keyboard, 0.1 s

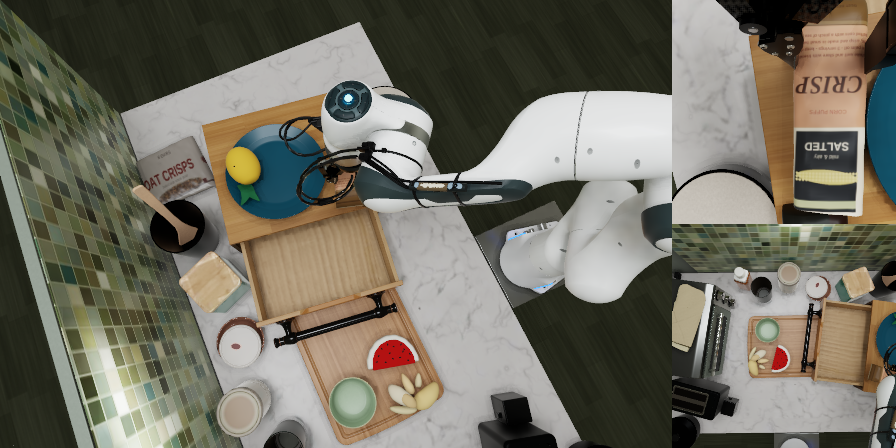R 33 936 326, 0 100 0, -100 0 -9, 55. Camera 1127, 1 97 23, 100 -1 0

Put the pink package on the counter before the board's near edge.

> x40
